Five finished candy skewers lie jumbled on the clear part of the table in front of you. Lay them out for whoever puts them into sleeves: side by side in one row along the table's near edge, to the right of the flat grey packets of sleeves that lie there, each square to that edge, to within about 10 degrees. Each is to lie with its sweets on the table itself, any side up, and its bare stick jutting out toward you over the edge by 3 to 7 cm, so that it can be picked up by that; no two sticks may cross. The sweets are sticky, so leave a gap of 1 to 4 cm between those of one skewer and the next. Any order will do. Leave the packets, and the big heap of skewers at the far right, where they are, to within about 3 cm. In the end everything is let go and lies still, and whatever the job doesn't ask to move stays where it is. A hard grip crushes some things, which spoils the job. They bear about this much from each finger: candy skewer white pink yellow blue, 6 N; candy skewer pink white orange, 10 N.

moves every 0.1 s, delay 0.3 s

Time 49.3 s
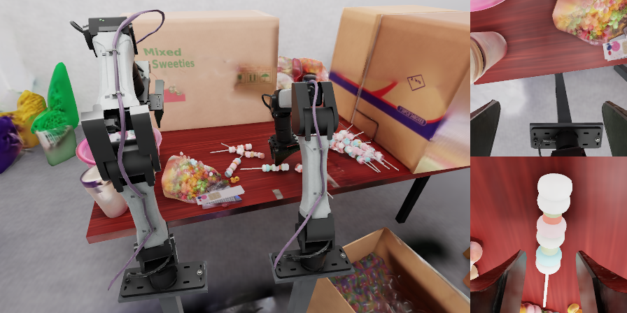C535 R540649452517598507513505401043 L437583406494588547599501510087

R504482511509503497500
R503488509506502498500
R501496505503501499500
R500501502
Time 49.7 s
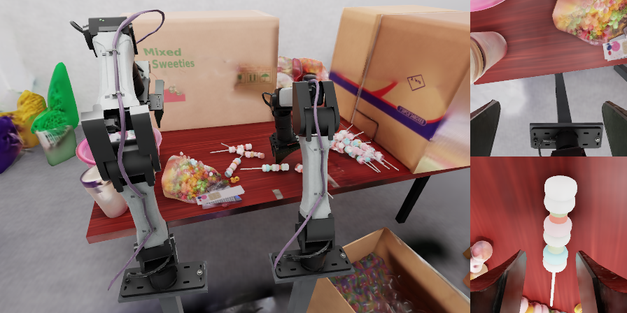C535 R541646453519598511510510401043 L437583406494588547599501510087

R499502501
R499502500
R499502500
R499502500
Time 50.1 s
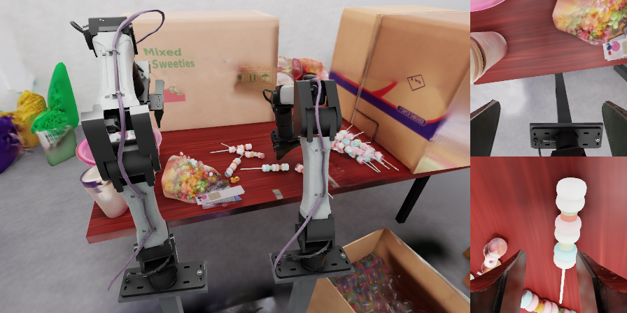C535 R542643455521597515509514401043 L437583406494588547599501510087

R499502500
R499502500
R499502500
hold
R499502500
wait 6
R495504499498501503500
R491507498497502505500
R492514497496502504500
R493520496494502504500
R495526494492501503500
R496530493491501502500
R496529493491501502500
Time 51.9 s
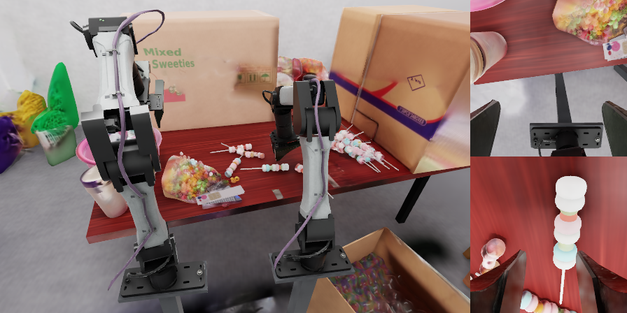C535 R541646455520597513508512401043 L437583406494588547599501510087

R497527493492501501500
R497520494494502502500
R497514496496502502500
R497509497497502502500
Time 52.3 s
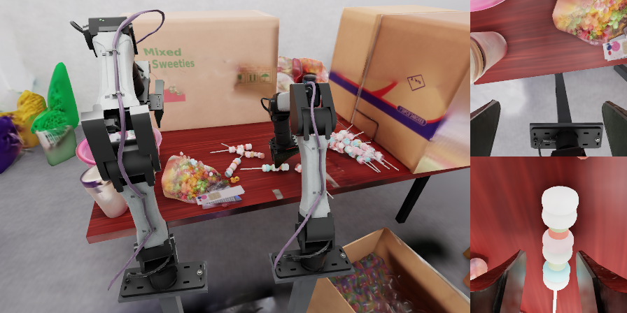C535 R541653453520598506508504400043 L437583406494588547599501510087

R497507497497501502500
R497507496497501502500
R496506497498501502500
R497504497498501502500
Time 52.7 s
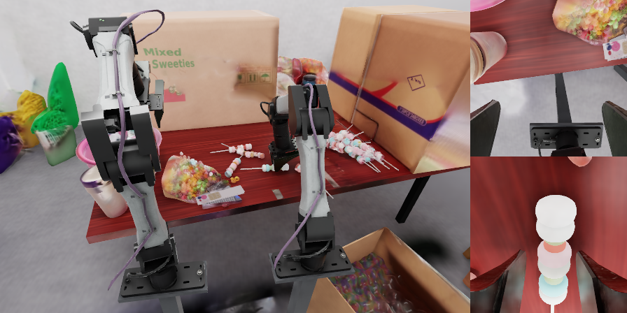C535 R541657452520598503508501400043 L437583406494588547599501510087

R497504497498501502500
R497504497498501502500
R498503497
R499502497
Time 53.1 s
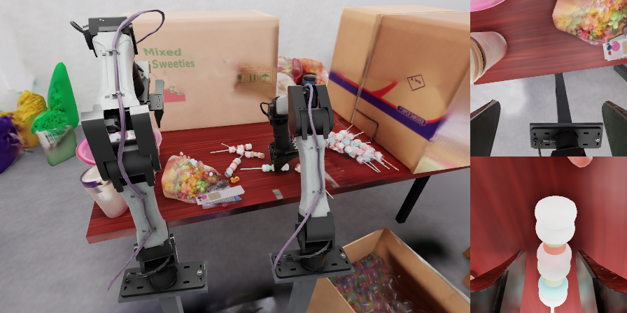C535 R541657452520598503508501400043 L437583406494588547599501510087

R499500498
hold
R501500498
R501500498
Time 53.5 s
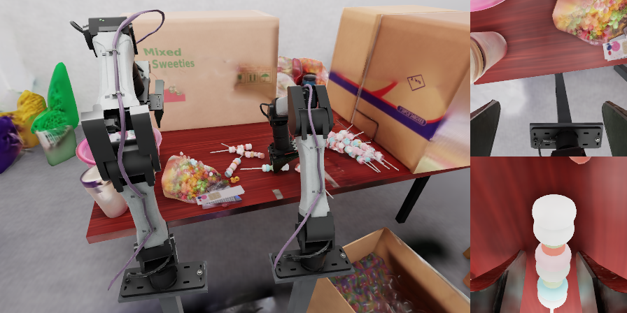C535 R540658452518598502507500400043 L437583406494588547599501510087

R501500498
R501500498
R501500498
R501500498
R501500498
R501500498
R500500498
R500500498
hold
R501500498
R501500498
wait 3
R500500498499500500495
R500500499499500500495
R500500499500500500495
R500500500500500500495
R500500501500500500495
R500500501500500500495
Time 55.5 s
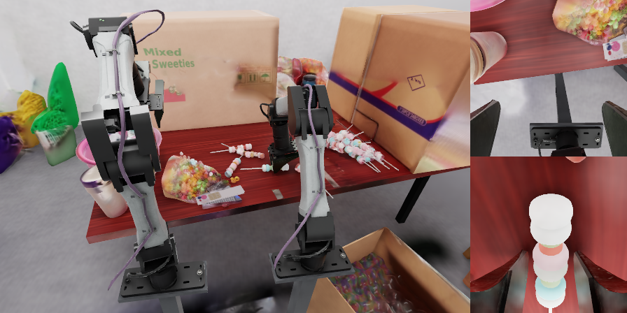C535 R540658452518598501507499400039 L437583406494588547599501510087

R500500501500500500495
R500500501500500500495
R500500501500500500495
R500500501500500500495
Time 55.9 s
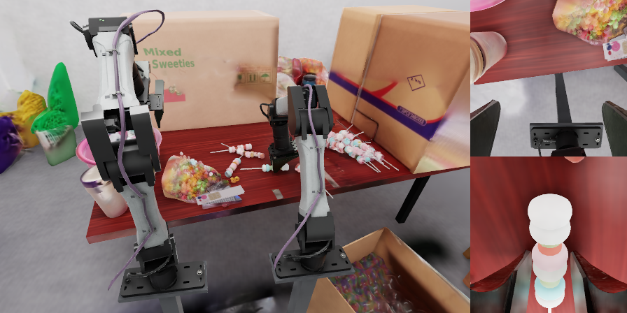C535 R540658451518598501507499400032 L437583406494588547599501510087

R500500501500500500495
R500500501500500500495
R500500501500500500495
R500500501500500500495
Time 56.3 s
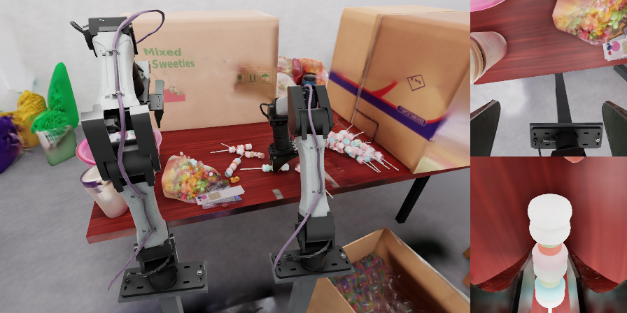C535 R540658451518598500507499400026 L437583406494588547599501510087

hold
hold
hold
hold
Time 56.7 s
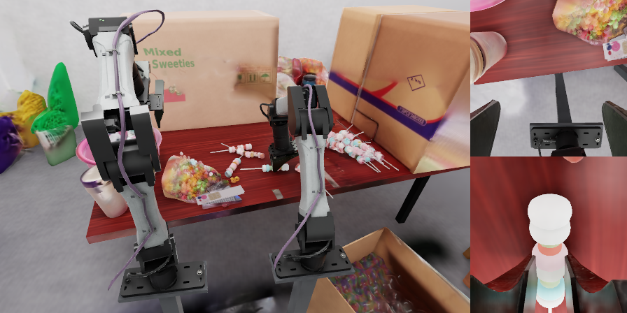C535 R540658451518598500507499400021 L437583406494588547599501510087

R500496502502500500500
R500492503
R500483505506500500500
R499474507508500501500
R499465509511500501500
R499456511513500501500
R499455511514500501500
R499460509512500501500
R499470507509500501500
R500478506507500500500
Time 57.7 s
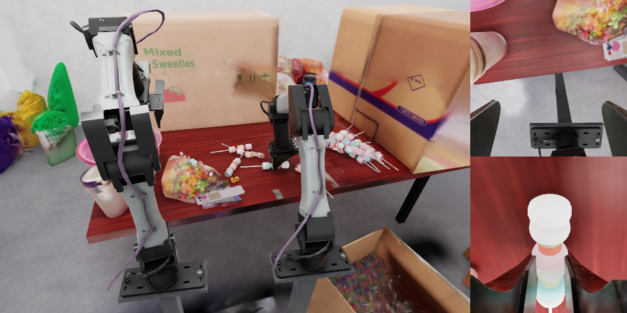C535 R540654452518598504507503400021 L437583406494588547599501510087

R500480506507500500500
R499480506507500500500
R499480506507500501500
R500480506507500500500
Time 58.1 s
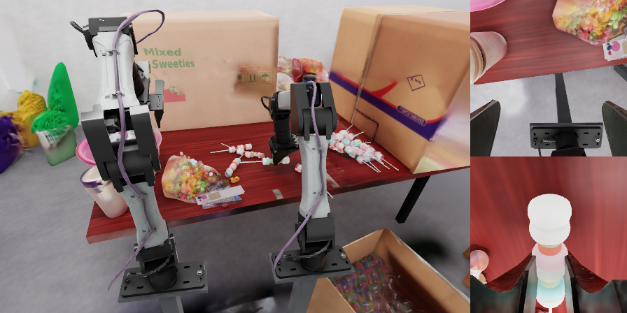C535 R540651453517598507507506400021 L437583406494588547599501510087

R500481506507500500500
R500487505505500500500
R500495503
R500501502
R500503502
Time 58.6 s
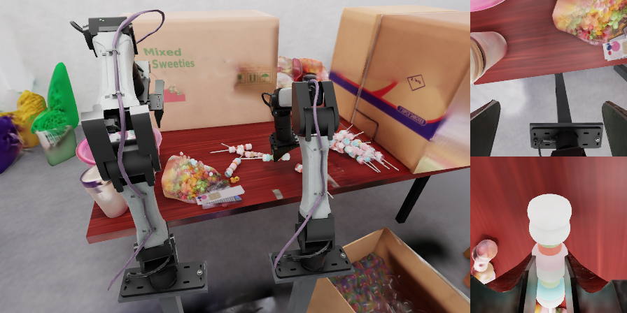C535 R540646454517598511507510401021 L437583406494588547599501510087

R500503502
R500503502
R500503502
R500503502
R500502502
R500502502
R500502501
R500502501
R501502501
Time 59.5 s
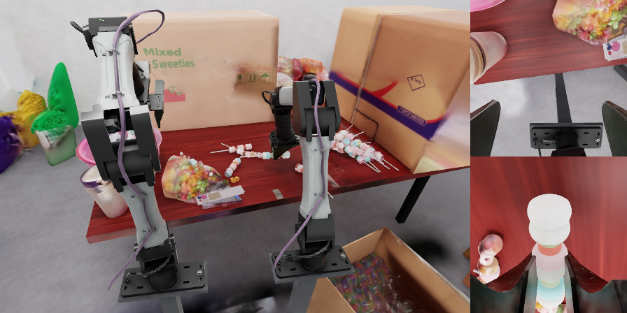C535 R540645454517598513507512401021 L437583406494588547599501510087

R501503500
R501502500
R501502500
R501502500
R500502500
R501501499499494500500
R501500499499488500500
R504499497499475500500
R506498495499465500500
R509498490499454499500
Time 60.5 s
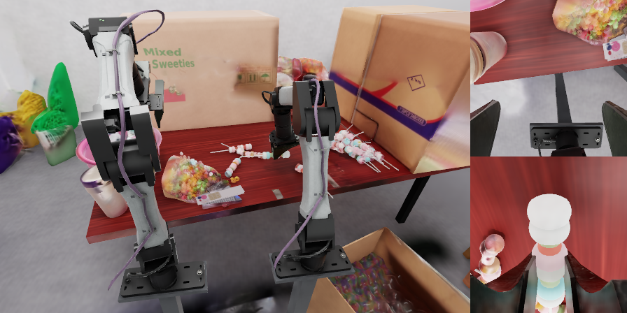C535 R540645455517598514508513401021 L437583406494588547599501510087

R513498486499447499500
R514494484500443498500
R514488487503440498500
R513486489505439498500
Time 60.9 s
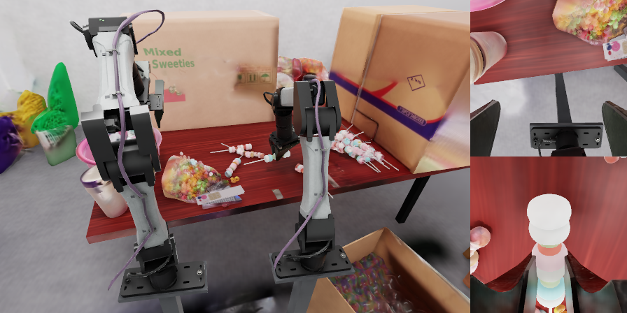C535 R542647453515598516539509408021 L437583406494588547599501510087

R513487490506439497500
R513490489506440496500
R512492490507440495500
R511498489506444496500
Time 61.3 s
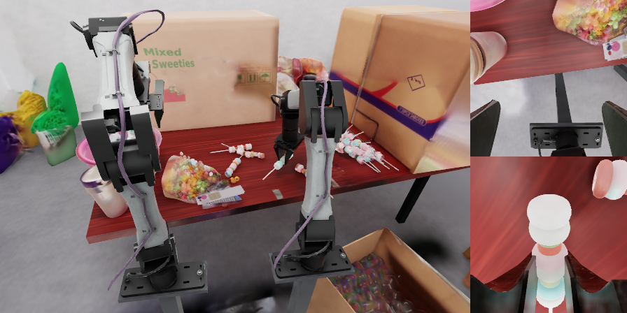C535 R548647449509597520580505440021 L437583406494588547599501510087

R510504489505447496500
R508511488502457498500
R506515488500466500500
R502516491499478502500
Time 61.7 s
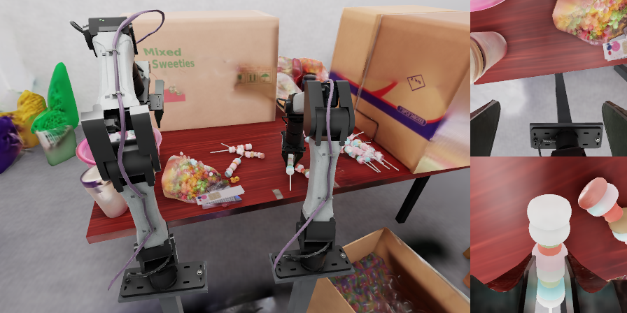C535 R553648445503597524599499489021 L437583406494588547599501510087

R500518492497487504500
R498517494497492505500
R498519493495495505500
R497517493496497505500
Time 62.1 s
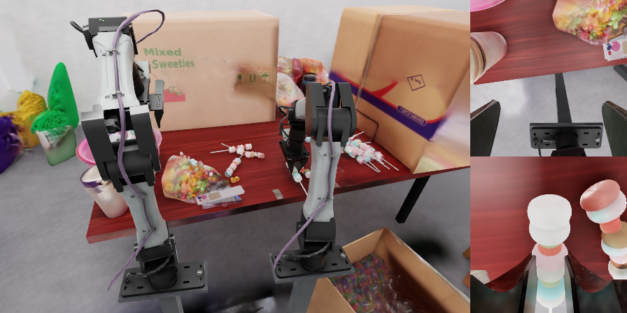C535 R556652441500598521598496518021 L437583406494588547599501510087

R497513493497497505500
R497509494498497505500
R497508495498497505500
R497508494498498505500
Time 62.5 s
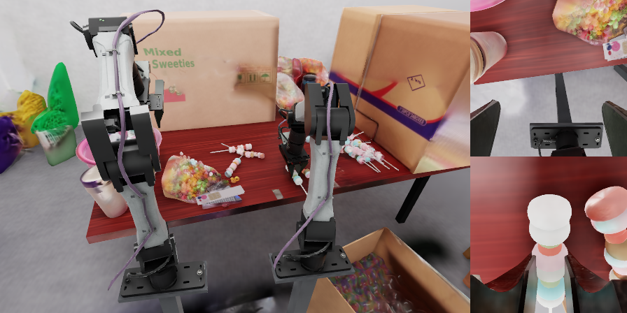C535 R556656441499598518598497521021 L437583406494588547599501510087

R497507494498498505500
R497506495498498504500
R497504497499498503500
R498502499
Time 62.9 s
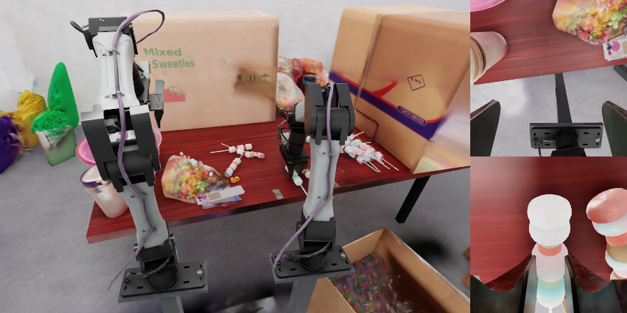C535 R556656441498598518598498522021 L437583406494588547599501510087

hold
hold
hold
hold
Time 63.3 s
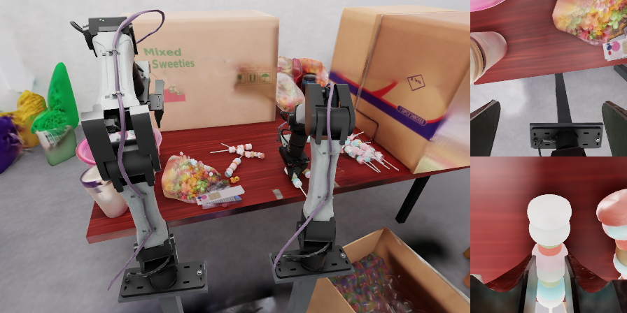C535 R555658440494598516597502523021 L437583406494588547599501510087

R500500500500501499523
R500500500500501499523
R500500500500501499515
hold
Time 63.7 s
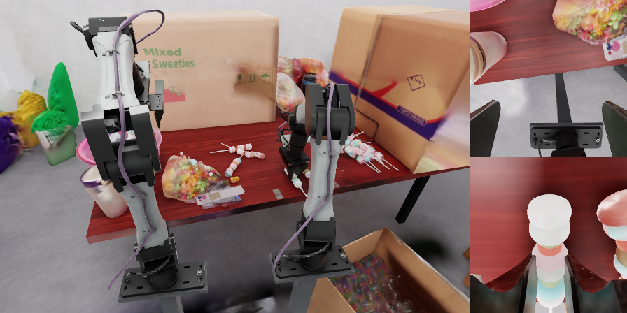C535 R555658440494598517597502524025 L437583406494588547599501510087

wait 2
R501494501502500499500
R500488502504500500500
R501474506508500500500
R501460509513499499500
R510457512513498498500
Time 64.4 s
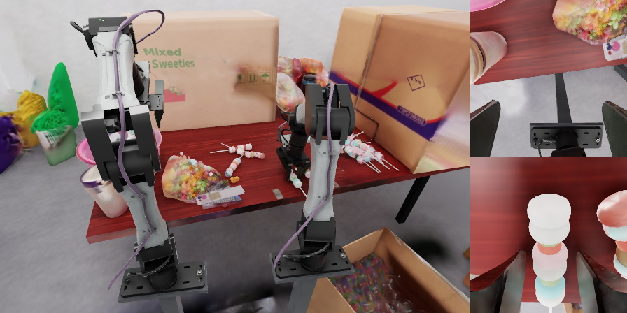C535 R555658440494598517597502524043 L437583406494588547599501510087

R518461512510496498500
R533475514504496497500
R543481517501495497500
R537486518500496497500
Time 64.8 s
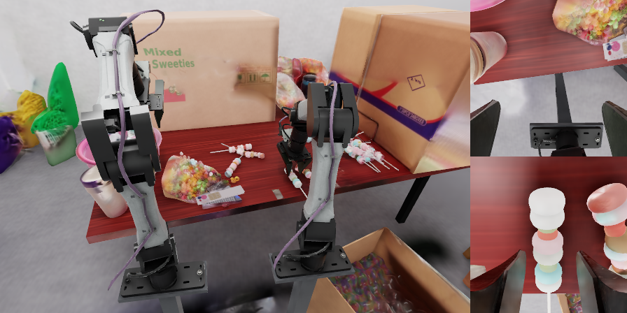C535 R556652441495597524597500524043 L437583406494588547599501510087

R527493512498497498500
R512495504498497500500
R505493502499497500500
R502491501
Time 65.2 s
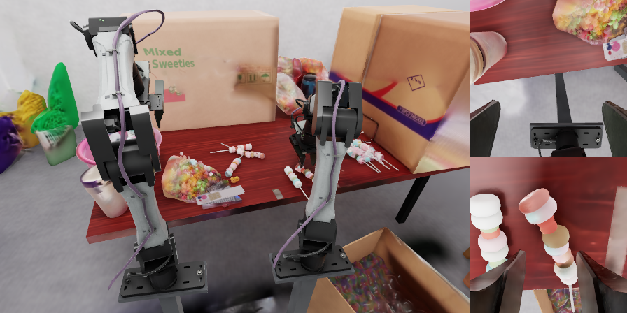C535 R568648447498596528597495523043 L437583406494588547599501510087

R501491502
R501491502
R501491502
R501492502
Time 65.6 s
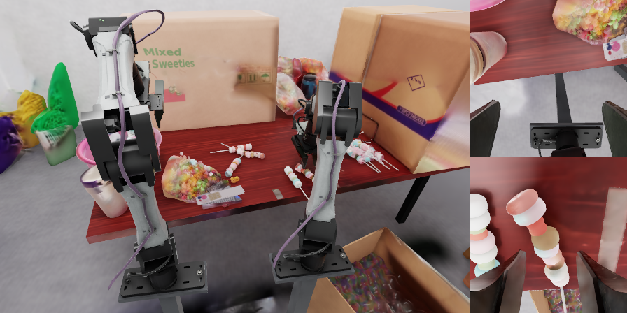C535 R570648447498597526597495524043 L437583406494588547599501510087

R500495500
R500498499
hold
hold
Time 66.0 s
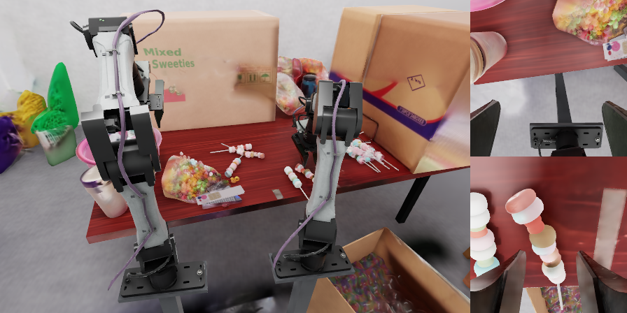C535 R571647448498596526597495526043 L437583406494588547599501510087

R499498501
R499498501
R500498501
hold
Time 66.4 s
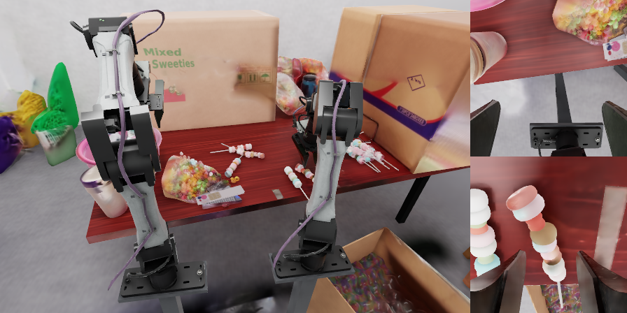C535 R570647448498597526596496526043 L437583406494588547599501510087

R500498501
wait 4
R500502500501498500500
R501504499501495499500
R500512496497496500500
R499521492494497501500
R499529490490499502500
R499538489488499502500
R499536490488499502500
R499527492491499502500
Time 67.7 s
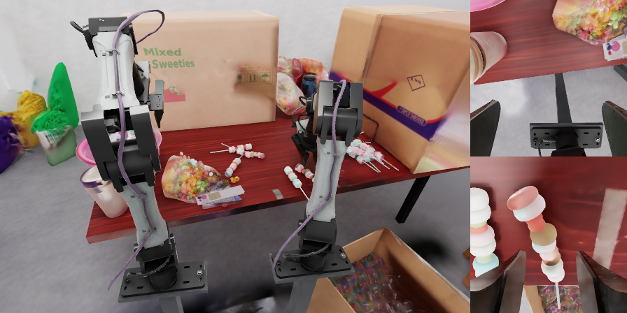C535 R570647448497597525596496529043 L437583406494588547599501510087

R500516495494499501500
R500511496496500501500
R500510496497500500500
R500510494496500500500
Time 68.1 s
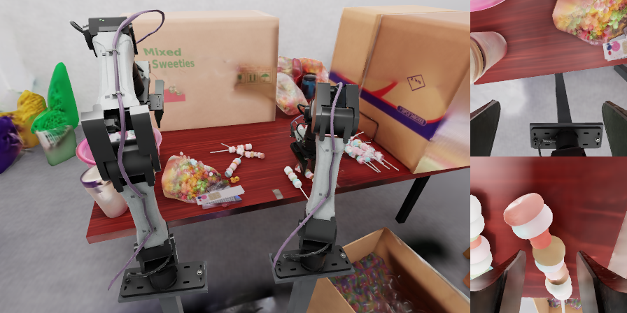C535 R570656446495599516596500529043 L437583406494588547599501510087

R500510494496500501500
R500511494496500501500
R500510494496500500500
R500509495496500500500
R500507496
R500504496
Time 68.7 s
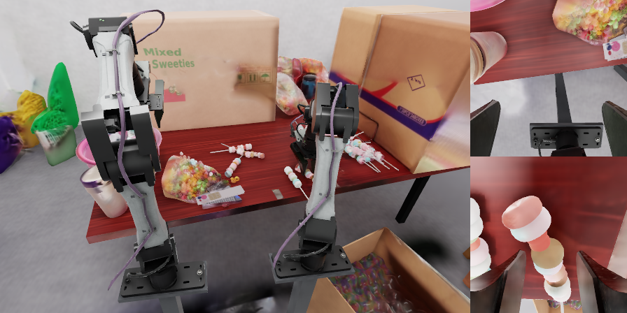C535 R570656446495599516596500529043 L437583406494588547599501510087

R500501497
R500500498
hold
hold
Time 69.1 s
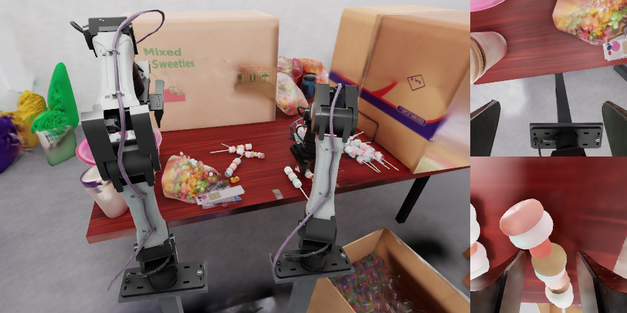C535 R570658445495599514596501529043 L437583406494588547599501510087

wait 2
R500500499500500500495
R500500499500500500495
R500500499500500500495
R500500500500500500495
R500500499500500500495
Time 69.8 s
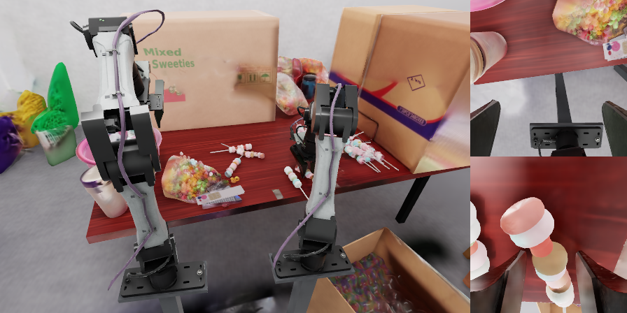C535 R570658445494599513596502529041 L437583406494588547599501510087

R500500500500500500495
R500500500500500500495
R500500499500500500495
R500500499500500500495
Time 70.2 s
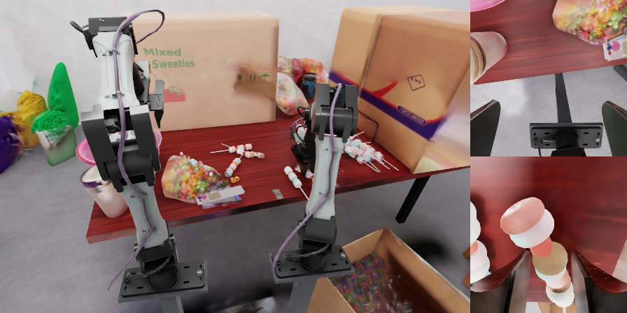C535 R570658445494599513596502529034 L437583406494588547599501510087

R500500500500500500495
R500500500500500500495
R500500500500500500495
R500500500500500500495
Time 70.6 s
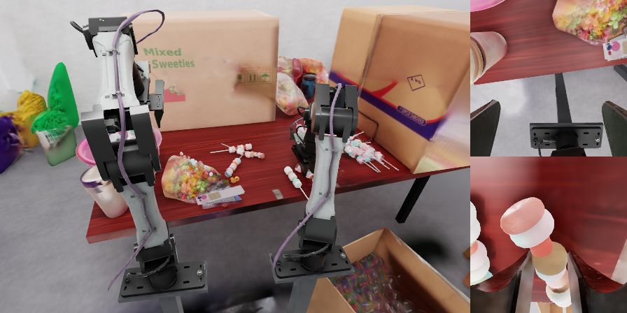C535 R570658445494599513596502529028 L437583406494588547599501510087

R500500500500500500495
R500500500500500500495
R500500500500500500495
R500500499500500500495
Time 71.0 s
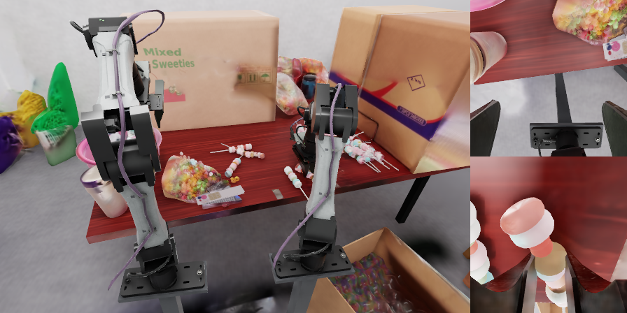C535 R570658445494599513596502529022 L437583406494588547599501510087

R500500499500500500495
R500500500500500500508
R500498500
R500496501502500500500
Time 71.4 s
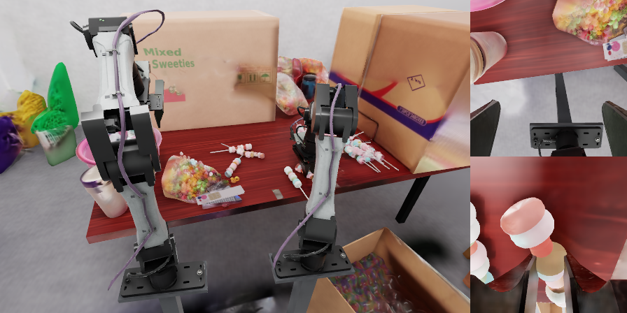C535 R570658445494599513596502529020 L437583406494588547599501510087

R501495501502503500500
R501494501502506499500
R501494502502512499500
R501494502502517500500
R502494502502519500500
R503494503503519499500
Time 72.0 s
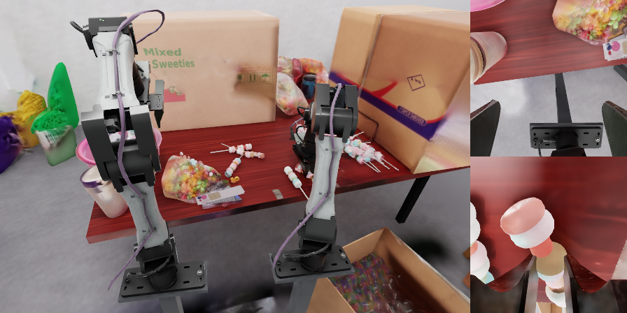C535 R570658445494599513596502528020 L437583406494588547599501510087

R503495503502515499500
R504497503502512499500
R504498503502508499500
R504499503502506499500
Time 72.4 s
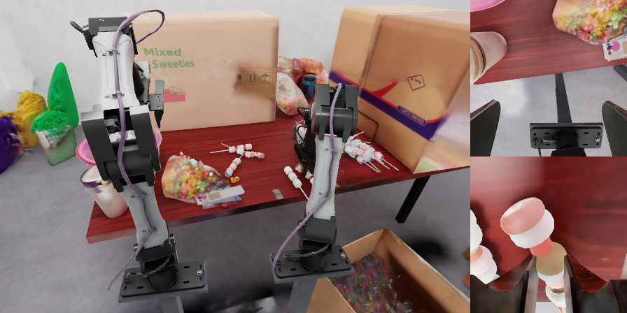C535 R569658444495599513599503515020 L437583406494588547599501510087

R504499503502505499500
R504499503502504499500
R504499503502504498500
R504499503502504498500
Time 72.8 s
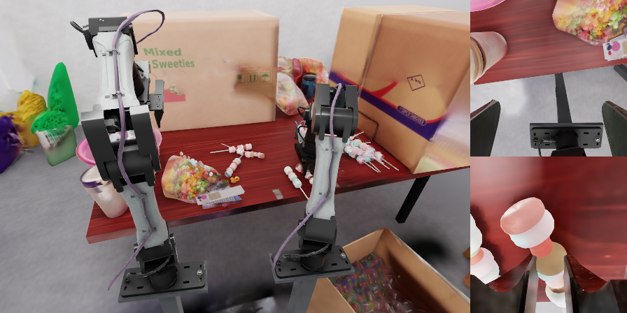C535 R569658444496599513599503511020 L437583406494588547599501510087

R504499503502504499500
R503499503502503499500
R503499503
R502499503
R502498503
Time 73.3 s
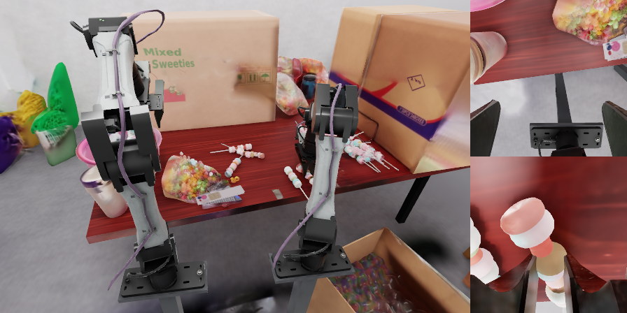C535 R569658444496599512600503508020 L437583406494588547599501510087

R501498503
R501498502
R500498502
R500498502
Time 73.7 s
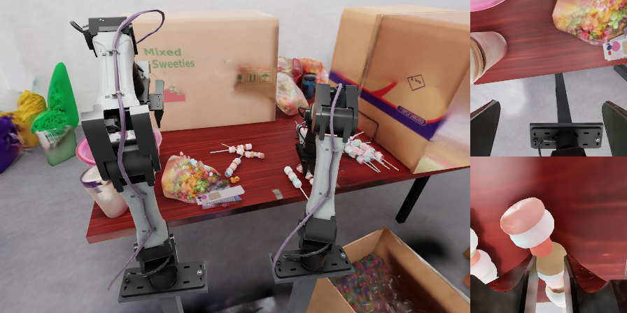C535 R570658444497599513600502507020 L437583406494588547599501510087

R500498502
R500498502
R500498501
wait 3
R500499500500500500523
R500499500500500500523
R500499500500500500516
hold
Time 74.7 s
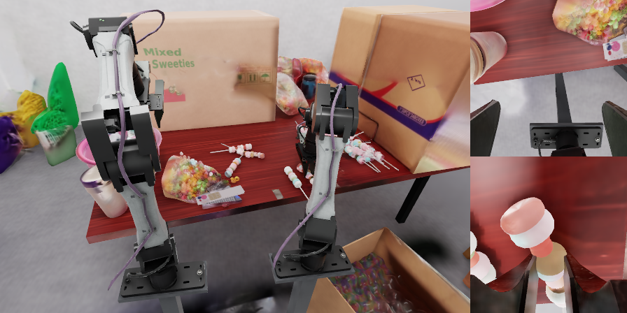C535 R570658444497599514600502507024 L437583406494588547599501510087

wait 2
R499493500501501500500
R499487501503502500500
R493473506506511501500
R486462510508519503500
R470465517505534508500
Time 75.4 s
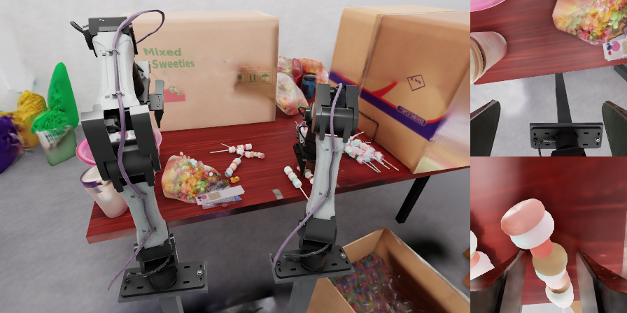C535 R570657445497599515600502507043 L437583406494588547599501510087

R457470523501545513500
R439482531495558518500
R429495532489567522500
R425511532482572524500
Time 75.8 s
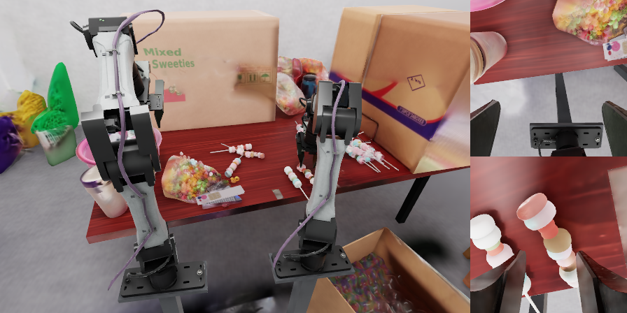C535 R566646450499597526598507481043 L437583406494588547599501510087

R424520528478575524500
R425520526477574522500
R426516526477572520500
R434514523480562517500
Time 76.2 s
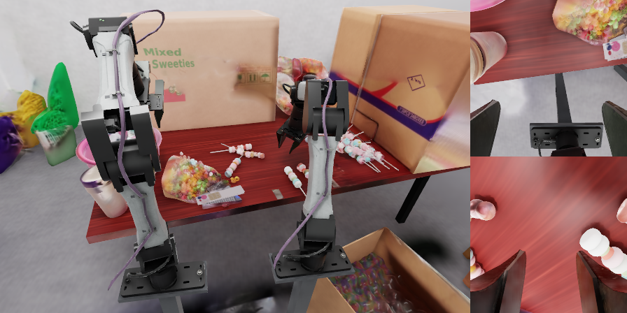C535 R547641462494596526572522434043 L437583406494588547599501510087

R442516519481552514500
R457518509484535511500
R468518505487522508500
R480520497488512505500
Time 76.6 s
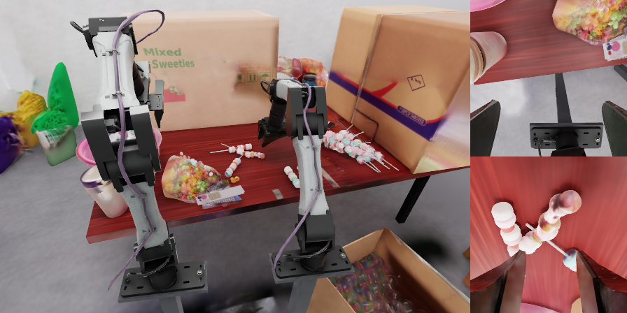C535 R525641474490598520515521403043 L437583406494588547599501510087

R486519494490506503500
R488520490490503503500
R488521489490501502500
R488521489491500502500
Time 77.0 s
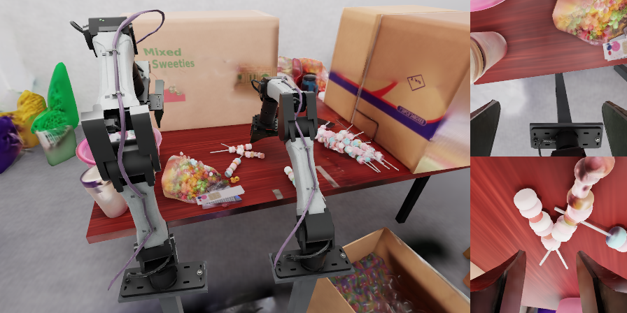C535 R518640480488597519491518402043 L437583406494588547599501510087

R488520490491499502500
R490519491492499502500
R493513493494499502500
R497505496
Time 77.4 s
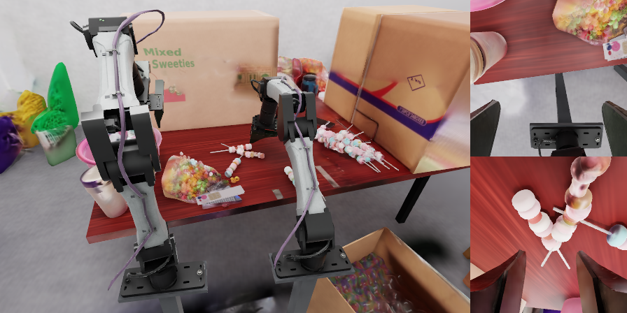C535 R517641479488598517488515402043 L437583406494588547599501510087

hold
R500497501
R501499501
hold
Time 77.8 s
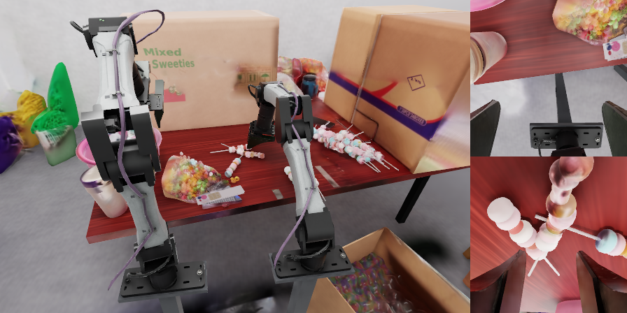C535 R515646477486599510489508401043 L437583406494588547599501510087

hold
R500502501
R500505500
R500512499498500499500
R500518498497500499500
R500527496495500498500
R500533495493500498500
R501534495493500498500
R501532495493499498500
